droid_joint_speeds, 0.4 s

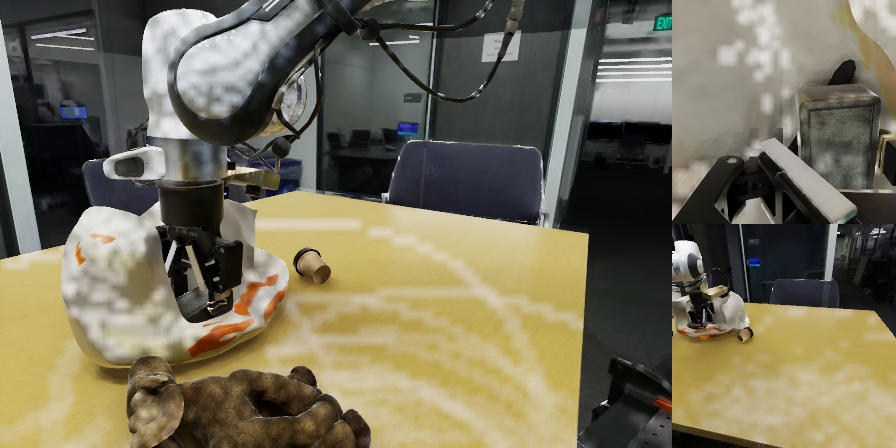R joints 19 34 21 -99 -15 132 -67, 528 415 28, 0 0 -100, -91 -42 0, 62. Camera 21 543 275, 80 -54 -26, -55 -83 3

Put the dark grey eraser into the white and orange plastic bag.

[-0.01, 0.01, 0.01, 0.00, -0.01, 0.00, 0.01, 0.26]
